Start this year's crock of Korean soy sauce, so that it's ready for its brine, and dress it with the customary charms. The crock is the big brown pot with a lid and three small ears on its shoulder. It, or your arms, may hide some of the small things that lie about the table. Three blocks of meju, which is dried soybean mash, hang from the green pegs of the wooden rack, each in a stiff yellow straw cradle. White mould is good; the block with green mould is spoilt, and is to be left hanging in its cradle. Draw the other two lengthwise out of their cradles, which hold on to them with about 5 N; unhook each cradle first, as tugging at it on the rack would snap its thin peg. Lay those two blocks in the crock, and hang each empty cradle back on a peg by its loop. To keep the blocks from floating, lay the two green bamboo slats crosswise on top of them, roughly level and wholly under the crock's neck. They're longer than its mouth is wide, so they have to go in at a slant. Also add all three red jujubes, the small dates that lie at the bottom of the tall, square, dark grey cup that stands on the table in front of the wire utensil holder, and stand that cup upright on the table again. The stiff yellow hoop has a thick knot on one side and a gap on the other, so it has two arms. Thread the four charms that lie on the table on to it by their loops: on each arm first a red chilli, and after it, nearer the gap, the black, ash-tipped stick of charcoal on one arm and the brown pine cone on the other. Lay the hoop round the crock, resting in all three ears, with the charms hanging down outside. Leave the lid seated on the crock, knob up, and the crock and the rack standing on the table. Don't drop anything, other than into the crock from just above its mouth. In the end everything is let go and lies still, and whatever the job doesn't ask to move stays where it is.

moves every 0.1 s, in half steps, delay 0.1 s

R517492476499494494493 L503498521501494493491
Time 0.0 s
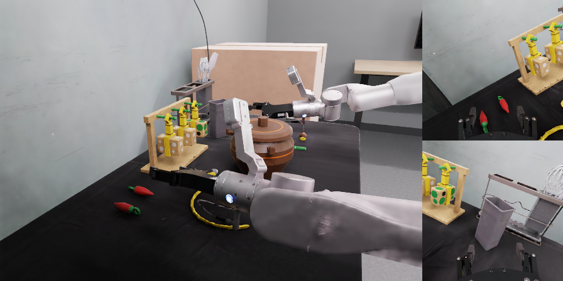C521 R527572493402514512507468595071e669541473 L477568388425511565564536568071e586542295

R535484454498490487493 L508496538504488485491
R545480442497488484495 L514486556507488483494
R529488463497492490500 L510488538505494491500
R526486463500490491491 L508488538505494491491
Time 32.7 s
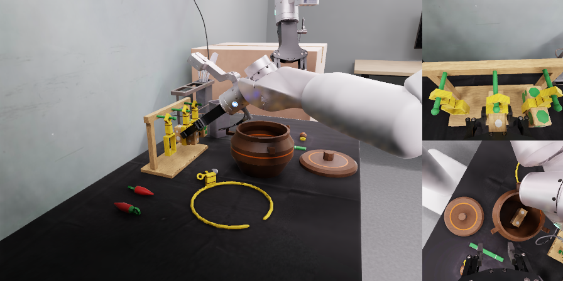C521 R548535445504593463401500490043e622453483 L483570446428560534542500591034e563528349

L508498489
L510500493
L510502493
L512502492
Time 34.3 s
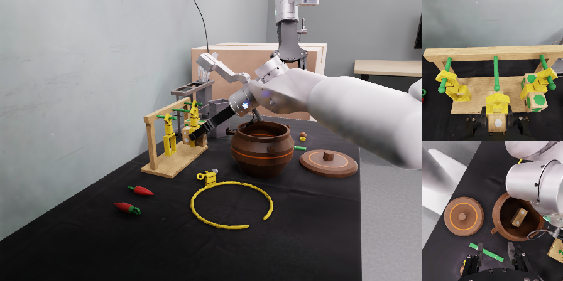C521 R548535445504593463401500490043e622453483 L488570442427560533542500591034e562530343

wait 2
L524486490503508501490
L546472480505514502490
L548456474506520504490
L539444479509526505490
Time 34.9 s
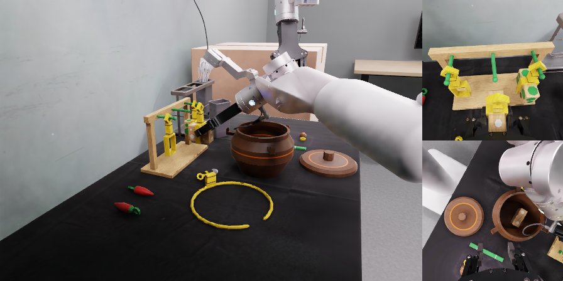C521 R548535445504593463401500490043e622453483 L494566440429559540548499588034e561531336

L523446484507522505490
L526450480507524505490
L539448481510530506490
L526462480507520505490
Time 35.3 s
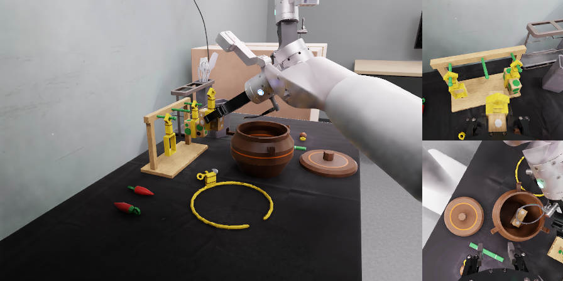C521 R548535445504593463401500490043e622453483 L501555438436553556563496577034e559530323

L531472478507520505490
L548472474509530505490
R477494480500506500500e481492480 L554478464510532506490
R455490460500512500500e465494466 L552484465508530507490
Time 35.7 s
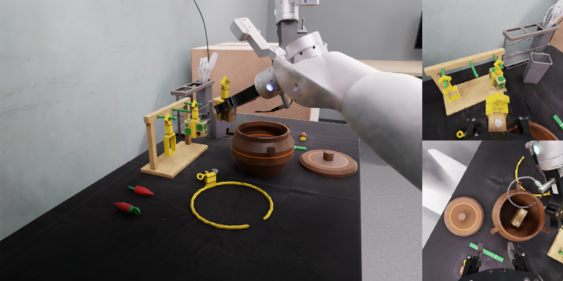C521 R547535444504593463400500490043e621453482 L509548434446547570577493563034e559527309

R462490468502510499500 L537494475504520504490
R462492468500510500500 L535494476506520504490
R454490460500512500500 L546492475509528505490
R462492463500508500500 L535498476504520504490
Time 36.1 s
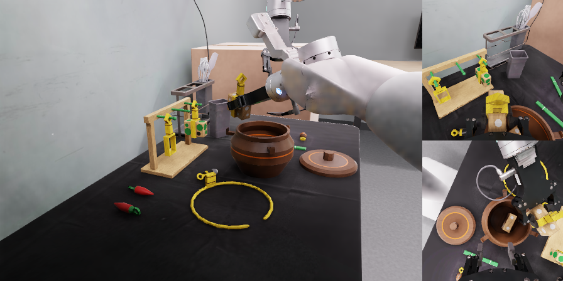C521 R539533437501593463400501499043e615453477 L518545429459541582588493548034e560523297

R466494472500508500500 L525498479504516504490
R468494476500510500500 L529496486506518504490
R471494472500508500500 L522498482504516503490
R476496478500506500500 L521498488504512503490
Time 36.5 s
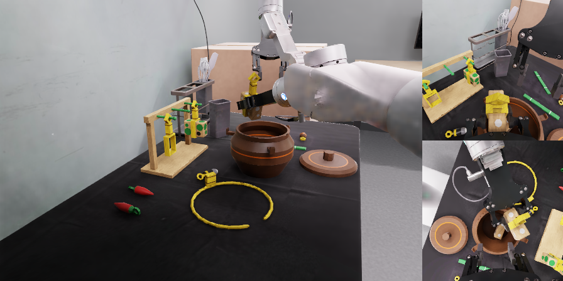C521 R532531431499593463400500505043e610453471 L524544426469536588593494535034e562519289

R483498484 L513498491502508504490e509500487
R491498491 L516500492504512503490
L514498493505516502490
L508500489504514503490
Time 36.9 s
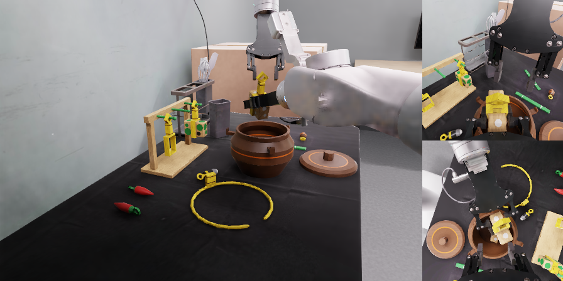C521 R529531428498593464400500506043e608454468 L528544424477533592596495526034e563518286

L508500489504514503490
L507498492504510503490
L505500493504518504490
L509498496510530506490
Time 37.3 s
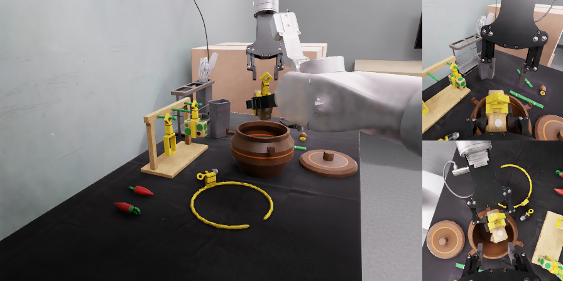C521 R529531428498593464400500507043e608454468 L531543423486529595599496516034e563516285

L497500495511532508490
L495502498511532508490
L494502501506518504490
L492502502
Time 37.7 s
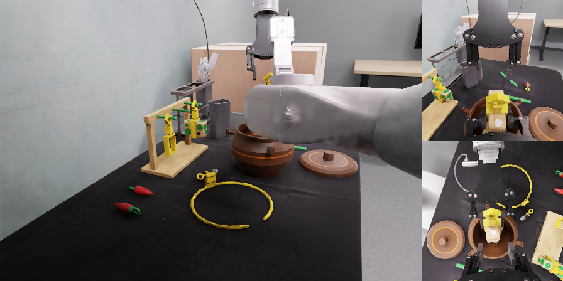C521 R529531428498593463400500507043e608454468 L532543422506522597600500494033e562516287

hold
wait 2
R500514496
R499528489498502501500
R500534487
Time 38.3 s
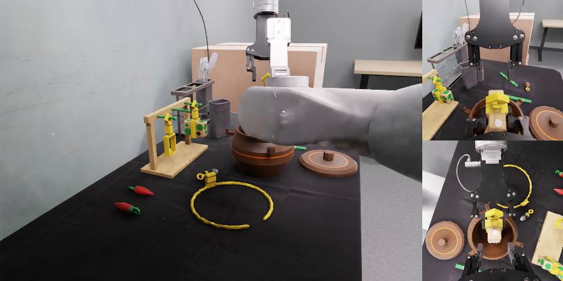C521 R529532428497593463400500507043e608455468 L531543422507522597600500493033e561516288

R502530490
R501524493
R500514496
R501512497
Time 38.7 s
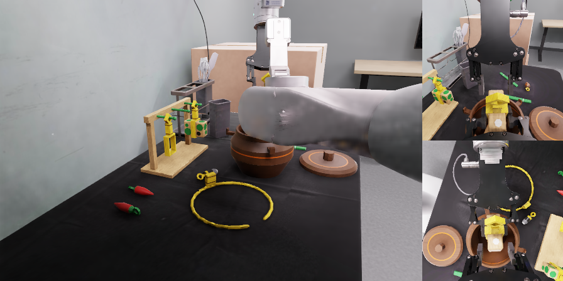C521 R529537425497593462400500507043e607457468 L531543422507522597600500493033e561516288

R499514498
R498516496
R500516496
R498516496500498500500
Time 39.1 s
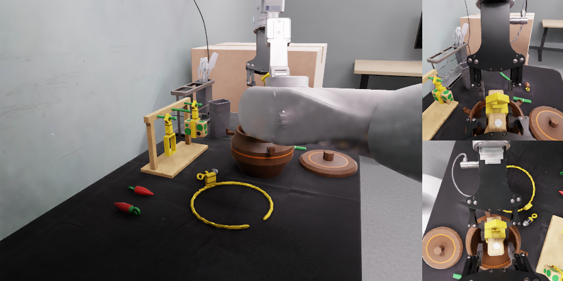C521 R529540424497593462400500507043e606458468 L531543422507522597600500493033e561516288

R500512500500498500460
R501506502500500500460
R499502503500500500469
R499500503500500500475
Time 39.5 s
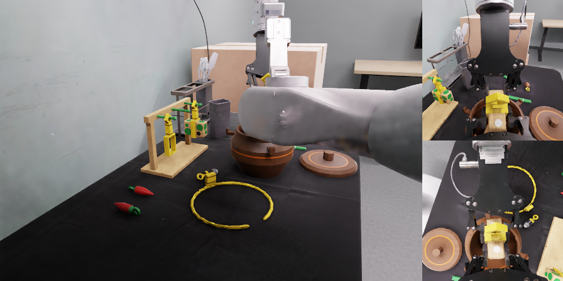C521 R529541424498592462400500507026e605459468 L531543422507522597600500493033e561516288

R499500503500500500475
R499500503500500500475
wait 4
R501498511 L500504491
R502494517 L498508483
R500494518 L499508485
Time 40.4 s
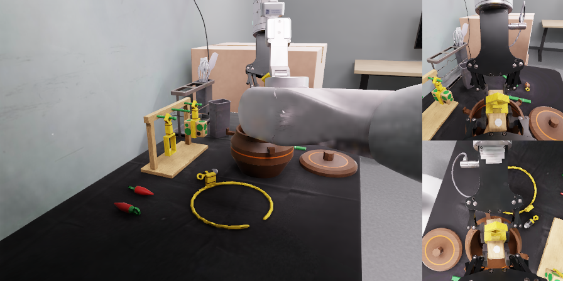C521 R529541424498592461400501506026e605459468 L531543422507522597600500493033e561516287

R499494521 L497508486
R501494520 L497508486
R499494521 L497508484
R499494521 L497508484
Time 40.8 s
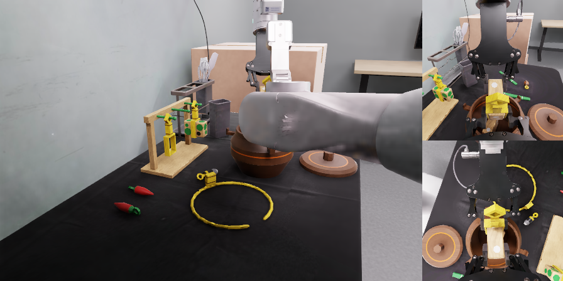C521 R529540426498592461400501506026e606459469 L531544419507522597600500493033e562516286

R501494520 L498510483
R502494521 L498510483
R501494511 L499506489
R500496504 L497502495
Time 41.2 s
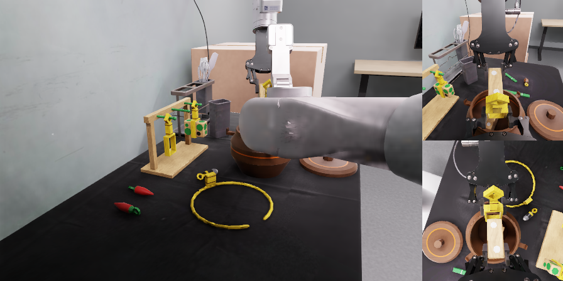C521 R529539430498592462400501507026e607458470 L531545417507522597600500493033e563515284

hold
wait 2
R502506504506514495490 L478510491492486497490
R504516507513526489490 L454518485484472495490
R504520504516530488490 L450520480482466495490
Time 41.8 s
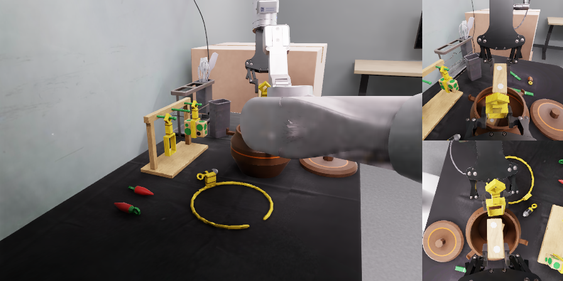C521 R529540431498594465401503514026e607458469 L527547415500526597600498500033e564514283

R505522502516530488490 L450518480482466495490
R505522502516528488490 L453520481481466494490
R506522504515528486490 L451518482481466494490
R504540498511520490490 L453518481482466495490
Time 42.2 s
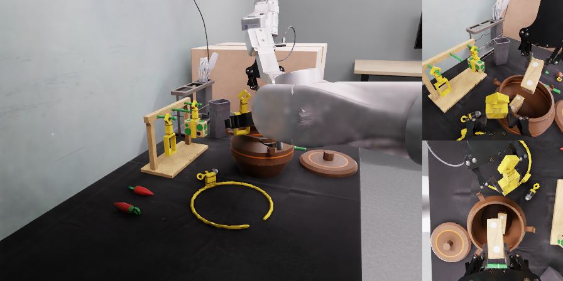C521 R530544433500597476407509536026e605458466 L516552411477539589596496526033e564513281

R503558492506512495490e485542501 L451516482482466495490
R508572485503506496490e487552509 L453516485484468495490
R506570477 L453514485484468495490
R506570481 L451516486484466495490
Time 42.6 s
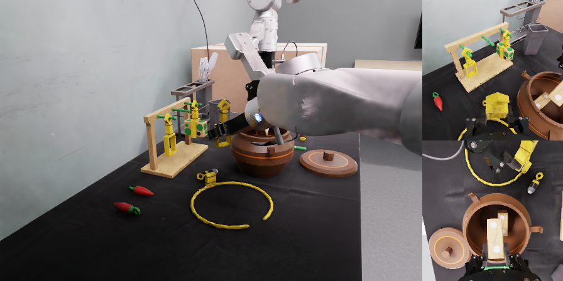C521 R530555432501598481411510544026e602464465 L505556406458552575587497550034e563514283

R507570483 L449514487484466495490
R505560484 L471506496490480498490
R506550486 L493498504
R504538489e495536503
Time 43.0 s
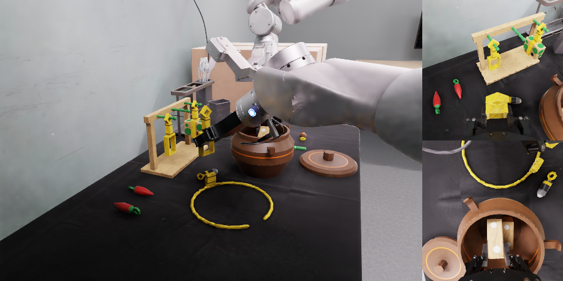C521 R531568430501598481411510544026e600471465 L497559404447559561576500565034e562518288

R504532489e497534504
R503528487
R503528492
R502518495499500498514
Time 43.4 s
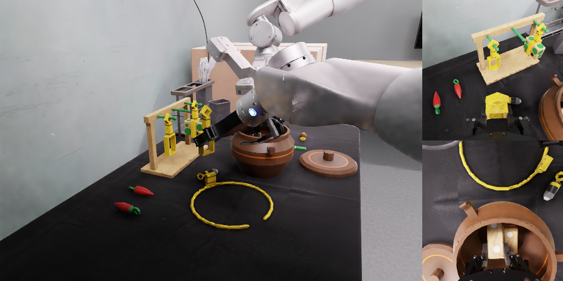C521 R532574429502598481411510544026e600476465 L497558404447559561576501565034e562518289

R501506493499498498512
R500500496500498500510
hold
hold
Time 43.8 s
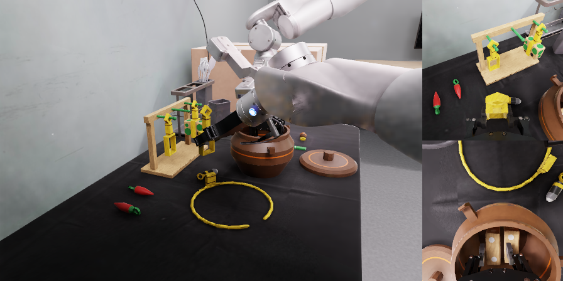C521 R532575428502598480411511544036e599477465 L497558404447559561576501565034e562518289

hold
hold
R498472505
R496442511
R494438514
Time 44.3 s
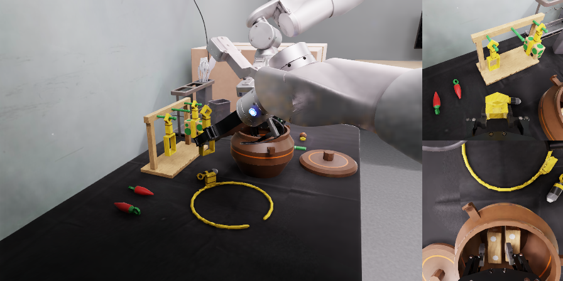C521 R532572428503598480411511543036e600476465 L497558404447559561576501565034e562518289

R493436512e512474516
R497432513e513472513
R495438507
R495448509499488503500
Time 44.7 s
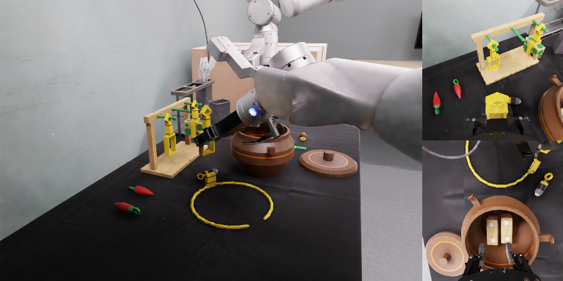C521 R531560431503598481411511543036e601470467 L497558404447559561576501565034e562518289

R499452507498474501500
R498468510499468503500
R498488505499464503500
R506502508498464501496
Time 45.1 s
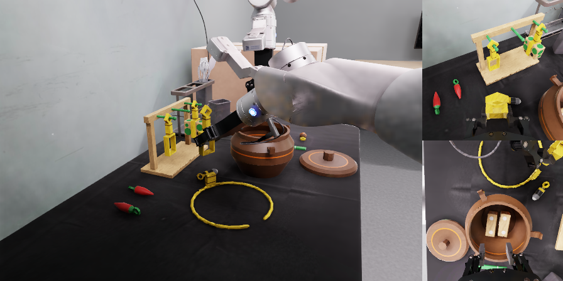C521 R531552432505598480404510526036e602465466 L497558404447559561576501565034e562518289

R509506513498464501500
R515512526498464501495
R520514535498464501500
R525516541498468501500 L494504528500492500490
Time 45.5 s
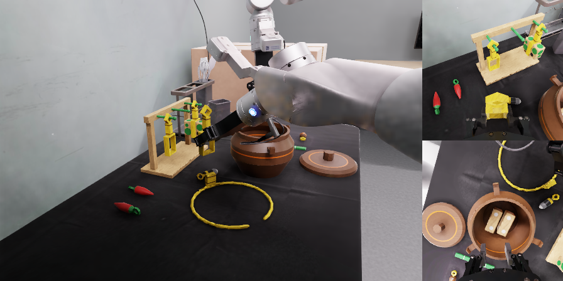C521 R533553435509598481400508498032e602466466 L497558404447559561576501565034e561518290

R526514539498474501500e512490516 L488506557500482500490
R525514537498476501500e512488514 L491506576503480496490
R522512540499476503500 L491498576504480498490
R524512544498476501500 L488490575502478499490e497540602
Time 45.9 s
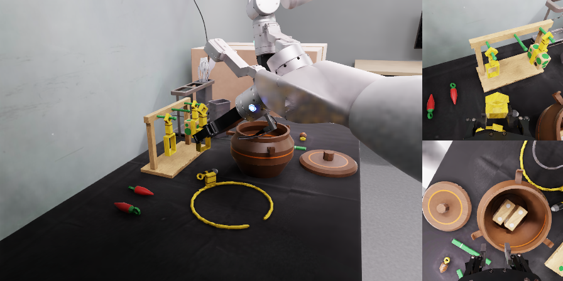C521 R537556442511598482403507478031e604465470 L495560414440559554567501574034e560524302

R525512541500476500500 L491486576502480499490e500534605
R525512541500476500500 L490502574502480499490
R527512540498476501500 L487520569502480499490
R524512539498478501500 L491530567502482499490
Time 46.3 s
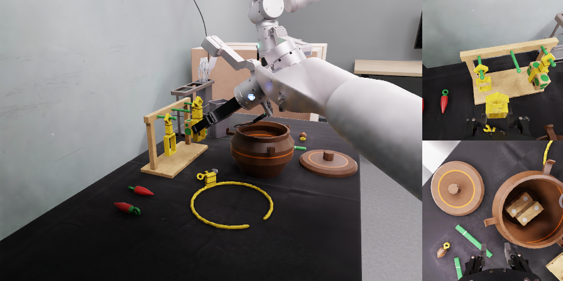C521 R542558451514598483409506460031e607465474 L492560427432559544555501584034e560531321

R526512539498476501500 L490538561499482498490
R523512538498476501500 L491546558499482498490
R524512539498476501500 L489548555500484500490
R525518537498472501500 L495528531500492500490
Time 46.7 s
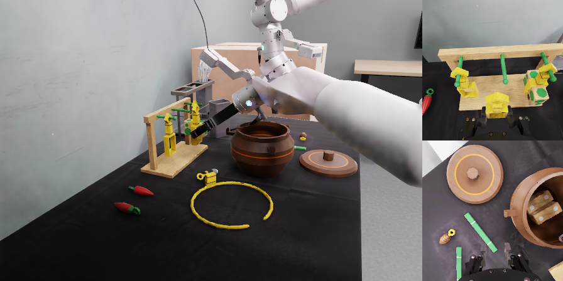C521 R547560458515598485417505444031e610466477 L490568439427559535544500590034e562532338

R527526540498466501500 L499510512
R522536531498464501500
R517542525496464502500
R511546513496466502500
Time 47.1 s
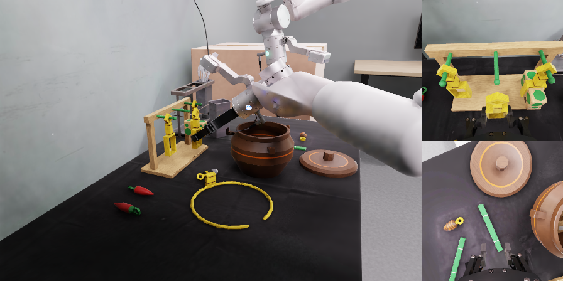C521 R551565465517598489434503425031e611468480 L490570442427559533542500591034e563532343

R507544505498474501500
R504538498498478501500
R500522496497488499500
R500518496497490499500 Le490492498
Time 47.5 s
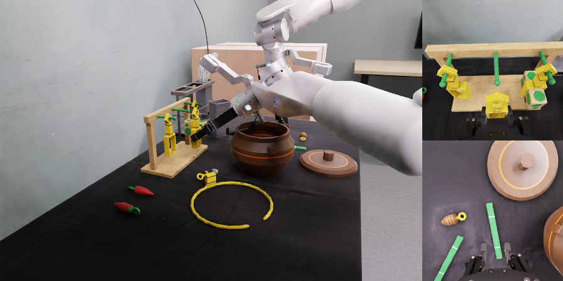C521 R552572467518598491448501414031e610472480 L490570442427559534542500591034e563532343

R498518496500488500500 Le489490496
R501520497500488500500 L496498496
R500516496498490501500e503524505
R501516497498492501500e504524507
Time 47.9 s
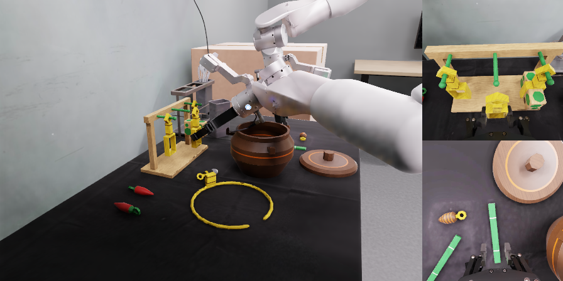C521 R552576467519598492456501410031e609476479 L490570442427559534542500591034e562531342

R503516496498492501500
R501516497498492501500
R501510497
R502506499
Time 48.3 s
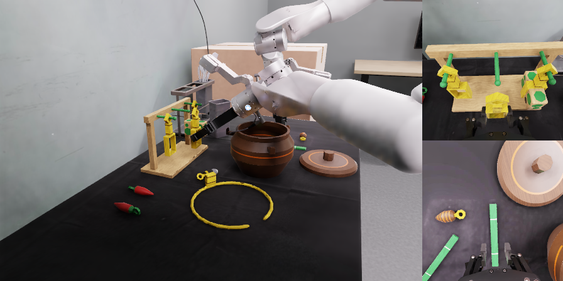C521 R552579467518598493461501408031e610479480 L490570442427559533542500591034e562530342

hold
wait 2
L492498506500500500507
L483496511
L483496511
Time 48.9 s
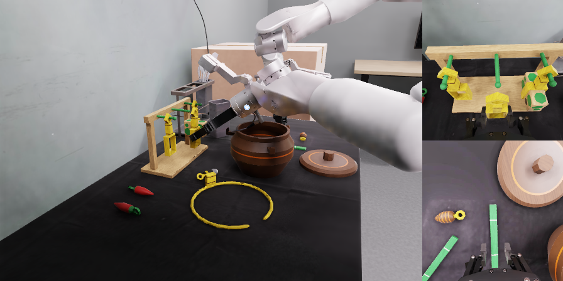C521 R552579467518598493462500408031e610479480 L488570442427559533542500591034e562530343

L487498509
L488500508
L488500508
L487498506
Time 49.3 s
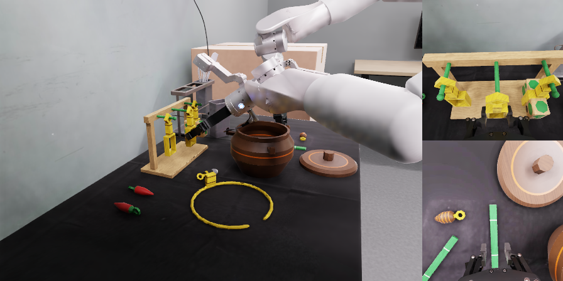C521 R552579467518598492462500408031e610479480 L486570444427559533542500591034e561528345

L487498506
L487500509
L487500509
L488502508e489482510
